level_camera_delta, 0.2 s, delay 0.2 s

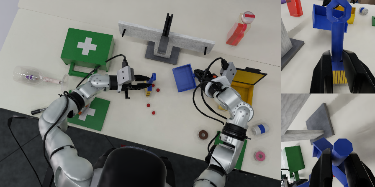R 189 849 292, -34 64 69, 54 73 -41, 14. L 24 865 268, 97 22 8, 9 -4 -100, 14. Camera 940, 0 97 26, 100 0 0

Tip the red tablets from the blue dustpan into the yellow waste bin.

R486522496490506503486 L500500500500500500486
